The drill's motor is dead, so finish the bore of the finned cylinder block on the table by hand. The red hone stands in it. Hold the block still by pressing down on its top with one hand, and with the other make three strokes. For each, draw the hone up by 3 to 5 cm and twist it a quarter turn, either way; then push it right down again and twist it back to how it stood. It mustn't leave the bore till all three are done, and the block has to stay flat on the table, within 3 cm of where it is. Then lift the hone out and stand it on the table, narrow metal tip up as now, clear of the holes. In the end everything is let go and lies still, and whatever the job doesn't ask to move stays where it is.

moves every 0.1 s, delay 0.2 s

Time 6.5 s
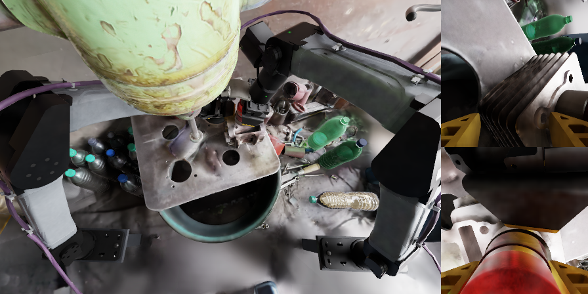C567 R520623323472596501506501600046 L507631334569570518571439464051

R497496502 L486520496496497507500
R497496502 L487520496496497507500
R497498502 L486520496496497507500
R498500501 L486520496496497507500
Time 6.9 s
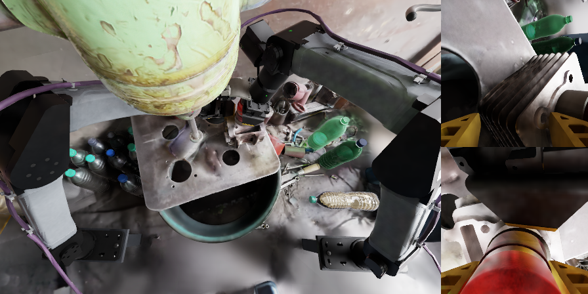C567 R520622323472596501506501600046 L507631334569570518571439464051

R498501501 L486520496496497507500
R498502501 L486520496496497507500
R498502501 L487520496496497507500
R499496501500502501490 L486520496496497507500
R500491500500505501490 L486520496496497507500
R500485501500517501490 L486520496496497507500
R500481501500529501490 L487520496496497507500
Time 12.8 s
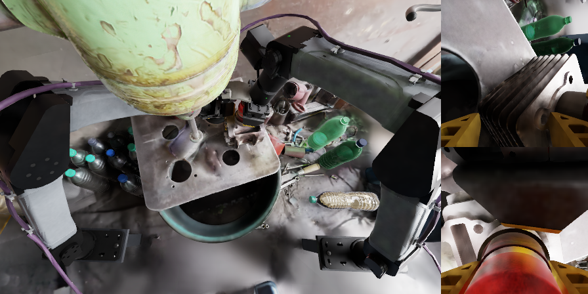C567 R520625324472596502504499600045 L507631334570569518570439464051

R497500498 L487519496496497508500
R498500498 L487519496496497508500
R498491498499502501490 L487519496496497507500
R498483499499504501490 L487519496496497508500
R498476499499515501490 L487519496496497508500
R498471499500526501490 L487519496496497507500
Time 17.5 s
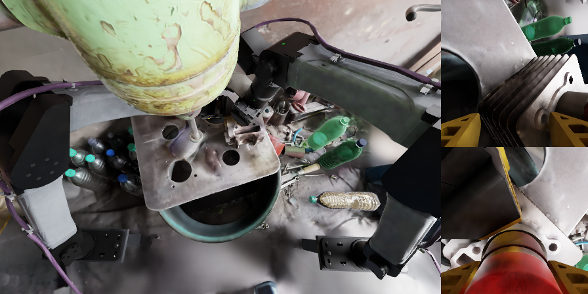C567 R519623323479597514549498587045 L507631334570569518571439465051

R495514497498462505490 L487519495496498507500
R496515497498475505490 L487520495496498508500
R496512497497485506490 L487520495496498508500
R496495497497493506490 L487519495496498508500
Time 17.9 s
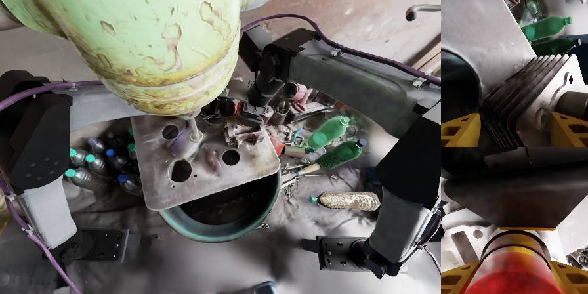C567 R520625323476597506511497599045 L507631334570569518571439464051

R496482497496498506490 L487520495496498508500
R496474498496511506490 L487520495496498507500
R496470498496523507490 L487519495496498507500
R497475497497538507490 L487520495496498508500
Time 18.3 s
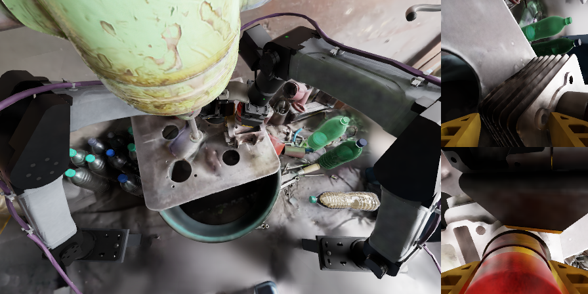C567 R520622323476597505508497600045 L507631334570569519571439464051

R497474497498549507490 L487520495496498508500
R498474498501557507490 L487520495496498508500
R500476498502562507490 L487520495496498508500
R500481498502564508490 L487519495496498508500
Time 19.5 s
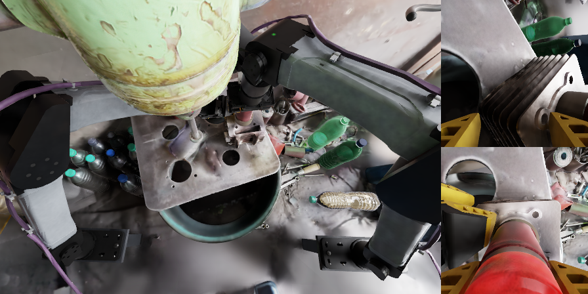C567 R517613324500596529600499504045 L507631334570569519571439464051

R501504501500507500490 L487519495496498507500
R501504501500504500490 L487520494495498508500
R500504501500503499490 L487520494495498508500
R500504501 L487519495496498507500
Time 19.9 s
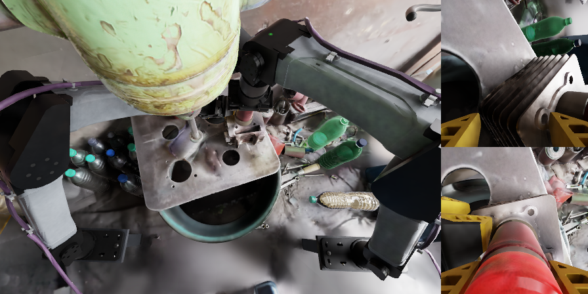C567 R518613324501596529600500495045 L507631334570569519571439464051

R500504501 L487519495496498507500
L487519495496498507500
L487520494495498508500
L487520494495498508500
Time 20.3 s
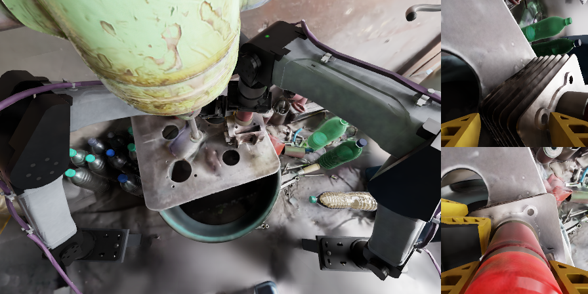C567 R518615324502596529600500493045 L507631334570569519571439464051

L487519494496498507500
R500501500500494500490 L487519495496498507500
R500502500500489500490 L487519495496498507500
R500506500500475500490 L487520494495498508500
R498509499500463500490 L487520494495498508500
R498507499501451502490 L487520494495498507500
R498497499501444504490 L487519495496498507500
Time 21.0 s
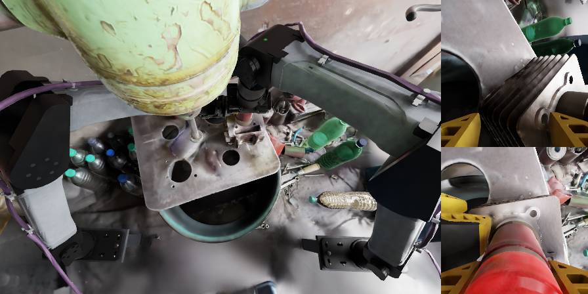C567 R517619324501596528599496509045 L507631334570569519571439464051

R498490498501440506490 L487519495496498507500
R497490497501437505490 L487519494495498508500
R497493496501436506490 L487520494495498508500
R496494494501435506490 L487520494495498508500
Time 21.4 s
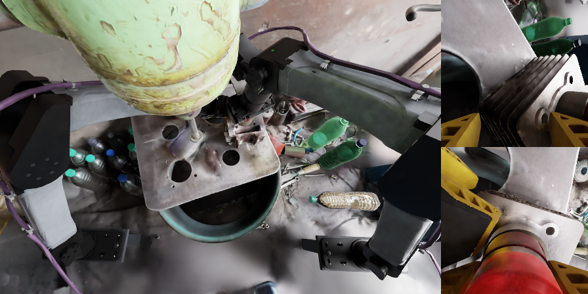C567 R518623324489597521582497557045 L507631334570569519571439464051

R496498494501437506490 L487519495496498507500
R496502494500439506490 L487519495496498507500
R495506495499450506490 L488519494496498507500
R495511495498460506490 L487520494495498508500
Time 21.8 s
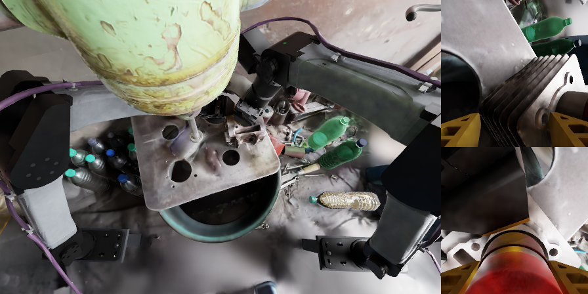C567 R519623323478597512538497592045 L507631334570569519571439464051

R496510495498474507490 L487520494495498508500
R496509495497483507490 L487520494495498508500
R496496495496490506490 L488519494495498507500
R496483495496494506490 L487519494495498507500
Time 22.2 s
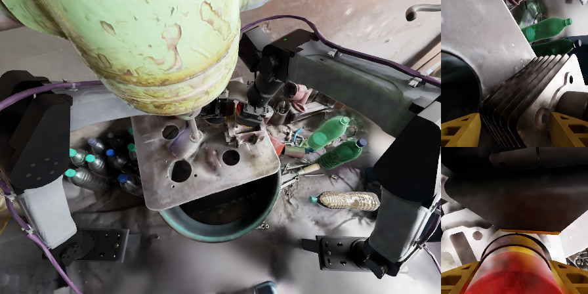C567 R520625324476597506510496599045 L507631334570569519571439464051

R497473496496507506490 L488519494495498507500
R497465496496520507490 L487519494495498507500
R497462496497535508490 L487519494495498507500
R497457495498545508490 L488519494495498507500
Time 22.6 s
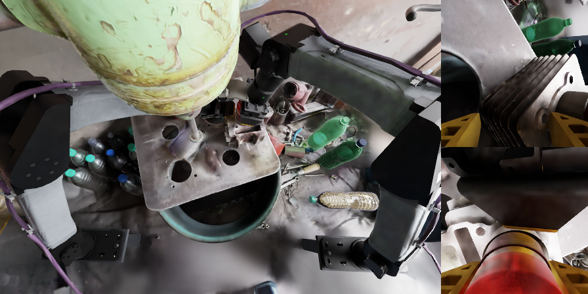C567 R520622324477597506514498599045 L507631334570569519571439464051

R498450495501552508490 L488519494495498507500
R499444496503557508490 L488519494495498507500
R500442496503558509490 L488519494495498507500
R501443497503559509490 L488519494495498507500
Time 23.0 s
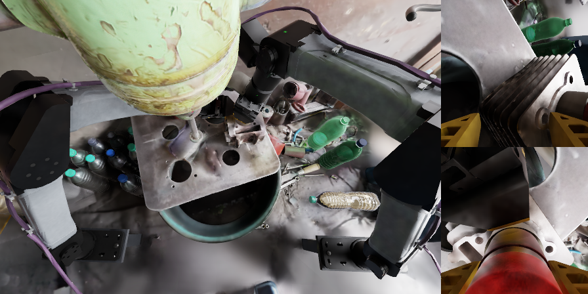C567 R519618324483597515557497582045 L507631335570569519571439464051

R503448497503555508490 L488519494495498507500
R503452496503552508490 L488519494495498507500
R503465496502541506490 L488519494495498507500
R503481494499533505490 L488519494495498507500
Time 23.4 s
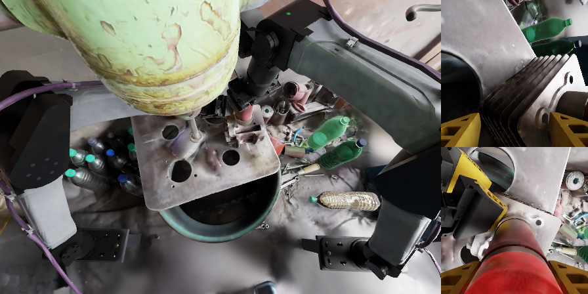C567 R518603325491596528591496541045 L507631335570569519571439464051

R503500491495520502490 L488519494495498507500
R501511489493511500490 L488519494495498507500
R499510490494505500490 L488519494495498507500
R497505492496502501490 L488518494495498507500
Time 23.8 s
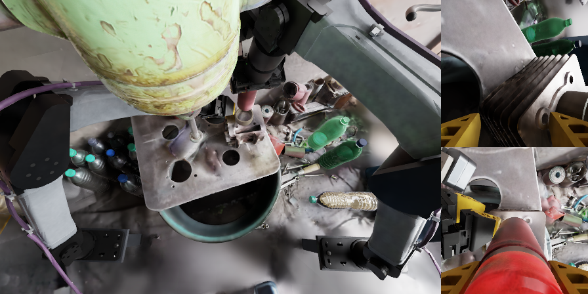C567 R519597326497595533599498515045 L507631335570569519571439464051

R495501494497500502490 L488519494495498507500
R495500494497499503490 L488519494495498507500
R495500495498499503490 L488519494495498507500
R495502495497499502490 L488519494495498507500
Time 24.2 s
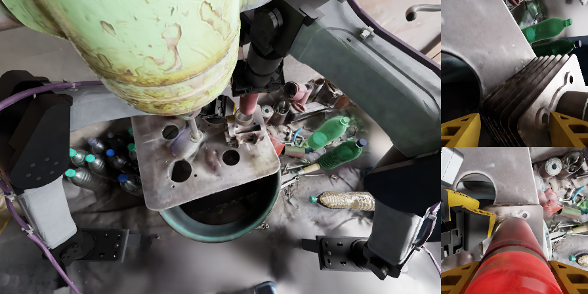C567 R519598326499595531599497513045 L507631335570569519571439464051

R496502496498499502490 L488519494495498507500
R497501496498499502490 L488519494495498507500
R498501498 L488519494495498507500
L488519494495498507500
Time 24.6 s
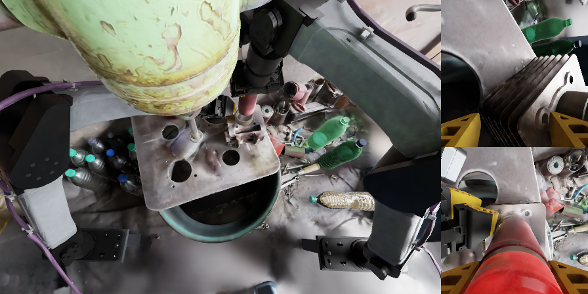C567 R518598325497595530599499513045 L507631335570569519571439464051

L488519494495498507500
L488519494495498507500
L488519494495498507500
R503500493501500501490 L491506496495498507500
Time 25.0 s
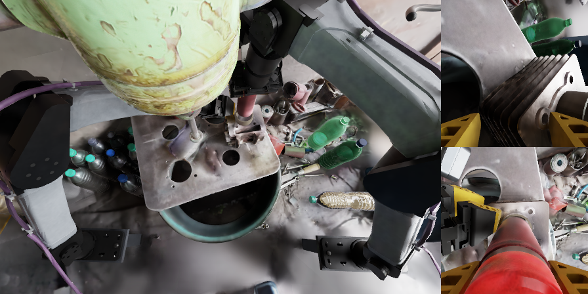C567 R518598324496596529599500513045 L507631335570569519571439464051

R505500485503500502490 L494494497495498507500
R510498472505500503490 L494488497495498507500
R512484464508500506490 L495482497496499506500
R512474463511500509490 L495475496498500503500
R511472467511501509490 L495469496
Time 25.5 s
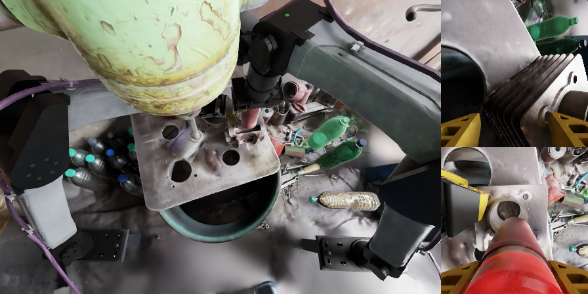C567 R522607315500597524599496514045 L506631334565574518575442468051

R512486471509502506490 L493462496
R513501472505502503490 L490454495
R512518476503502500490 L486449496502502498500
R511526481502502499490 L484445497504502496500
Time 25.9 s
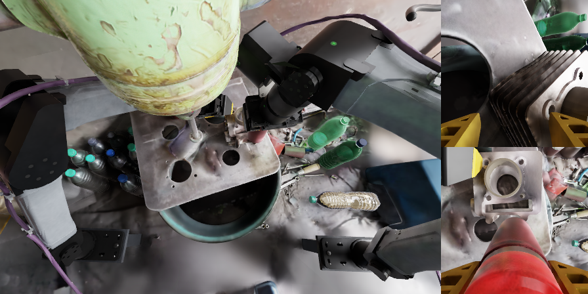C567 R526603303494596528599501515045 L503630333561578515578444472051

R507530490503502500490 L487444501506502494500
R503530497505502501490 L491444501508503492500
R500526502506502503490 L497451501508503492500
R498522505507501503490 L502457500507504492500
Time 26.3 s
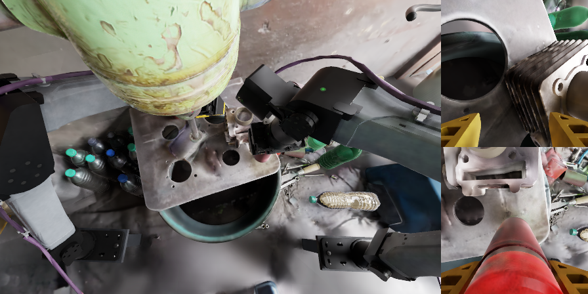C567 R530616295499597523599498515045 L497626332558580514581447474051

R497516507507501503490 L505460501507504492500
R497512507507501503490 L506459502507504491500
R498508506506501502490 L507459502507503491500
R500506505505501501490 L507459502507503491500
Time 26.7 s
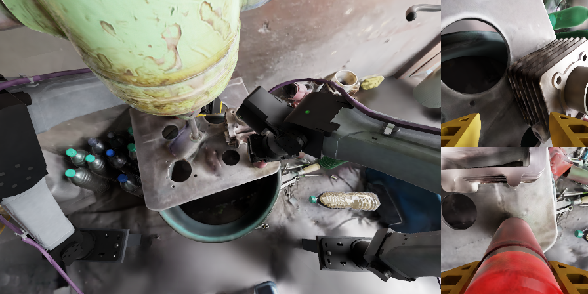C567 R529623295497597525599499514045 L495626331557581514581447474051

R502502504504501500490 L507461502507503491500
R502501503504501500490 L506468502505503492500
R503500503504501499490 L505480502503502494500
R504501502503501499490 L505491502502501497500
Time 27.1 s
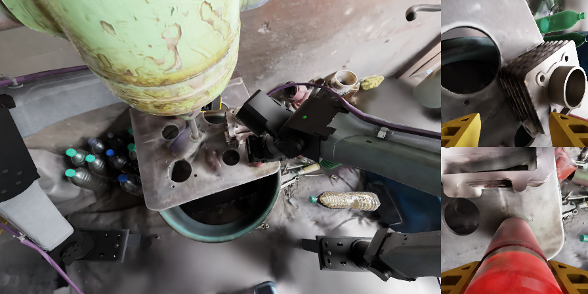C567 R529625296495596526599501514045 L496618331562577517578444470051

R504500502503501499490 L504497503
R504500502503501499490 L504497503
R504500502503501499490 L504497503
R504500502 L504497503
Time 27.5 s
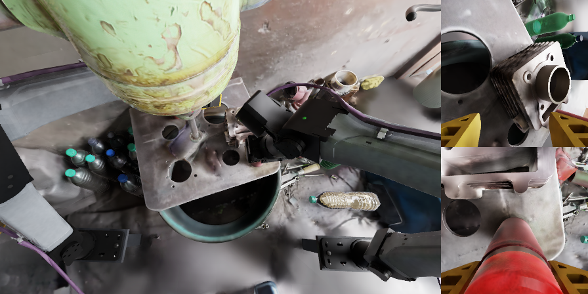C567 R529625296495596527599501514045 L496616331563576516576443470051

R503500502 L504497503
R503500501 L503498503
R502500500 L502499502
R502501499
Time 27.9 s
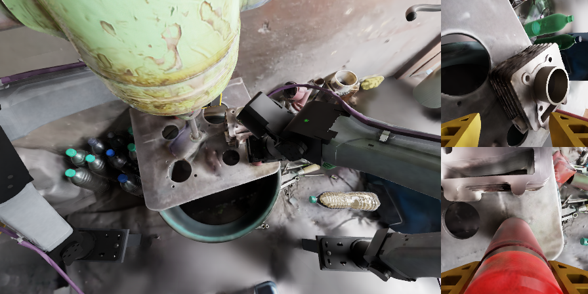C567 R529625296495595530599501513045 L497616332564575517576443469051

hold
hold
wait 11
R501500499499500499530
R501500499499500499530
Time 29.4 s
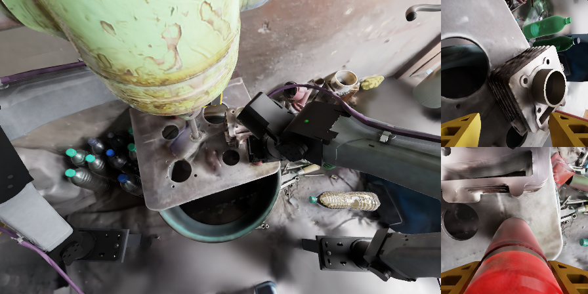C567 R529625296495595530599501513045 L497615332564575518576443469051

R501500499499499499526
R499503497497499500500
R498505496496499500500
R498505496496499500500
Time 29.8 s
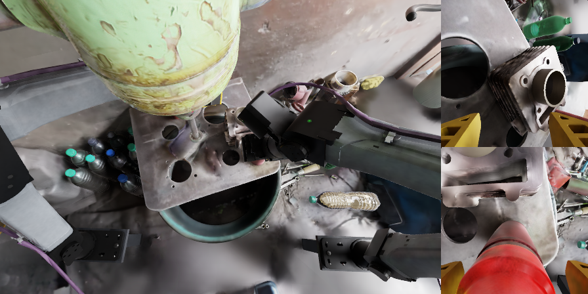C567 R530624297496594533599500513075 L497615332564575518576443469051

R498505496496499500500
R498493496497499500500
R498482497497499500500
R498466498
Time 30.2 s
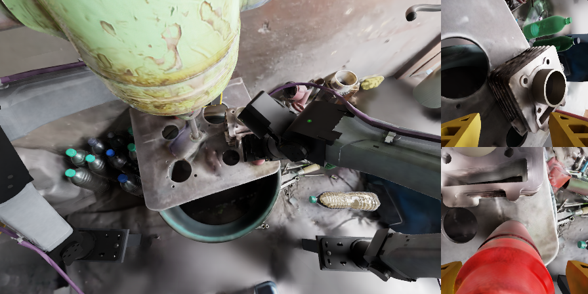C567 R530623297496595532599500513075 L497615332564575518576443469051

R500456497
R506452491
R512452484497499499500
R523463473497499498500
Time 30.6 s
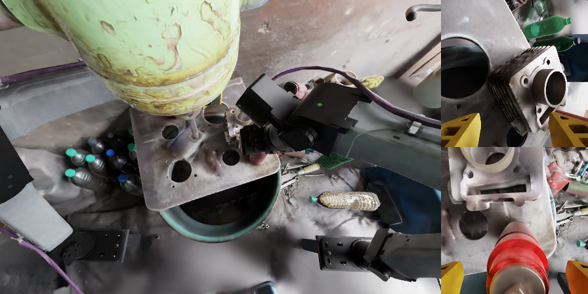C567 R528611299495594533599501513075 L497615332564575518576443469051

R530472465497499499500
R524485470497500498500
R516498478496500498500
R508508487495500497500
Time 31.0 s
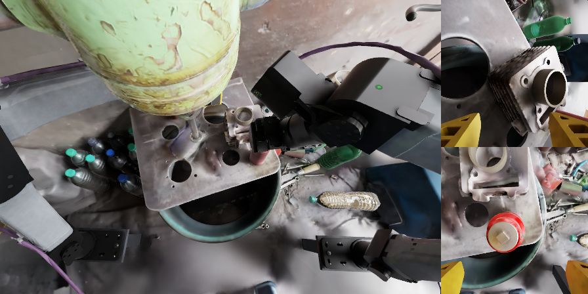C567 R534598292493594534599502513075 L497615332564575518576443469051

R505511492496500497500
R503509493496500498500
R503509493496500498500
R502507494497500499500
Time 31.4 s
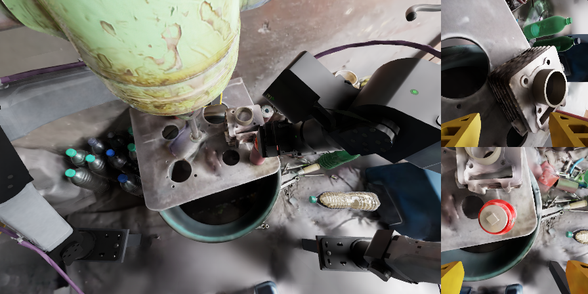C567 R535598291494594533599501514075 L497615332564575518576443469051

R501505496
R500503498
hold
hold
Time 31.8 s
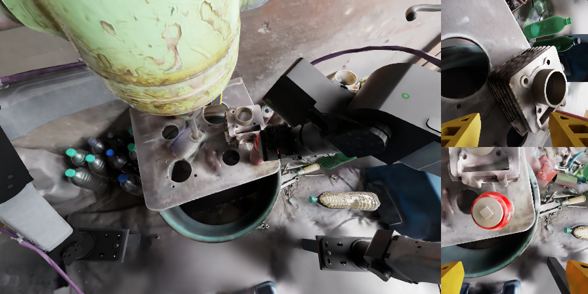C567 R536600289495595530599500514075 L497615332564575518576443469051

hold
hold
hold
hold
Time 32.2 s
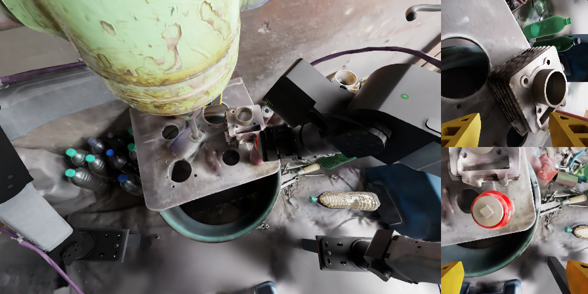C567 R536600289495595530599501514075 L497615332564575518576443469051

hold
hold
hold
hold
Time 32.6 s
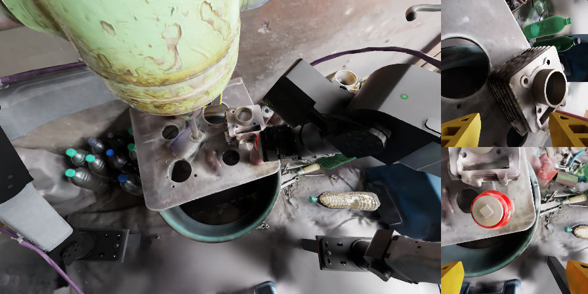C567 R536600289495595530599501514075 L497615332564575518576443469051

hold
hold
hold
hold
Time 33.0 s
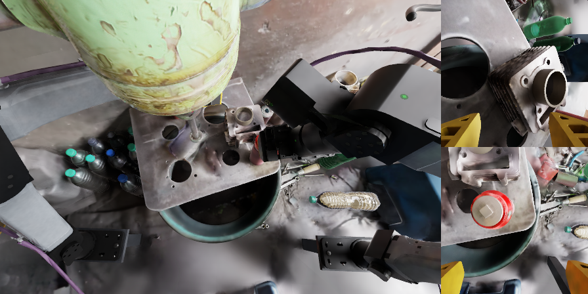C567 R536601289495595530599500514075 L497615332564575518576443469051

done
